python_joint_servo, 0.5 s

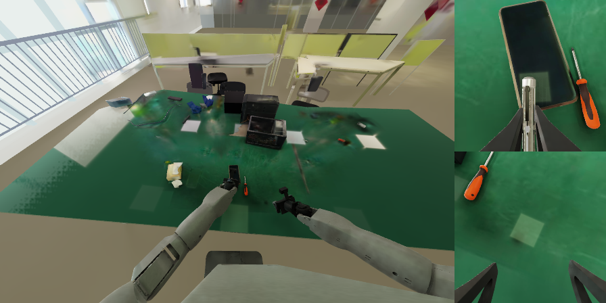R joints -4 -59 53 103 -62 -21 -21, 427 -268 131, 54 19 -82, 34 -94 0, 76. L joints 11 17 -42 -81 47 38 -34, 565 32 111, 56 -10 -82, -18 -98 0, 13. Torso joints -65. Base. Camera 159 60 959, 63 0 -78, 1 -100 0
right.servo_j([-0.075, -1.036, 0.924, 1.796, -1.089, -0.362, -0.375])
right.gripper.move(0.076)
left.servo_j([0.192, 0.289, -0.736, -1.411, 0.824, 0.656, -0.588])
left.gripper.move(0.013)
torso.move(-0.065)
base.move(0.000, 0.000, 0.000)

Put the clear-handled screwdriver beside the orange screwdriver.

right.gripper.move(0.077)
left.servo_j([0.229, 0.158, -0.773, -1.320, 0.830, 0.629, -0.684])
left.gripper.move(0.000)
base.move(0.000, 0.000, 0.001)
